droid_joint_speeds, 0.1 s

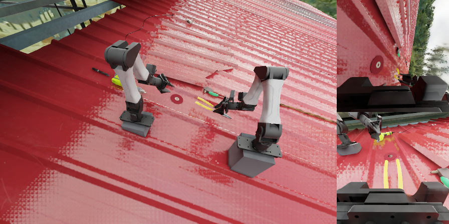R joints 8 141 44 50 -67 -38, 320 -137 -25, 14 95 -29, 98 -17 -10, 49. L joints -2 86 20 26 31 -56, 288 199 120, 63 -54 -55, 29 -50 82, 46. Camera -421 19 717, 63 18 -75, 27 -96 0

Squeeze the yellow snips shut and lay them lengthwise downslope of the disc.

[0.25, 0.46, 0.25, 0.56, 0.13, 0.32, 0.92, 0.00, 0.00, 0.00, 0.00, 0.00, 0.00, 0.39]
